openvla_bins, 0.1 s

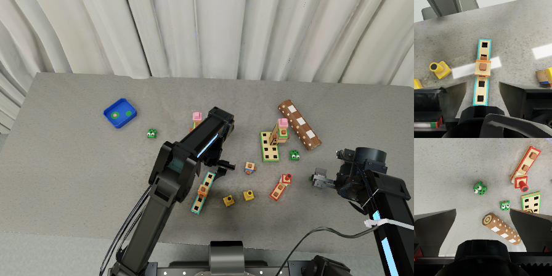R 377 142 747, 10 16 98, -95 -27 14, 79. L -2 137 876, -15 79 60, -95 -29 14, 52. Camera 936, -2 -43 -90

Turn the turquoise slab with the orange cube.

128 128 128 128 128 128 240 128 129 129 128 130 130 161
